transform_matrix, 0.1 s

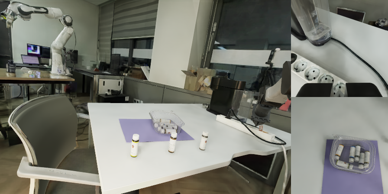R 486 -465 67, 54 -63 -56, -76 -65 1, 0. Camera -80 371 307, 94 -28 -20, -26 -96 12
matrix: 0.370 -0.758 0.537 0.486 -0.416 -0.652 -0.634 -0.465 0.830 0.011 -0.557 0.067; gripper: 0.000

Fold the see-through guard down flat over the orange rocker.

matrix: 0.362 -0.771 0.524 0.473 -0.431 -0.637 -0.639 -0.476 0.827 0.006 -0.563 0.065
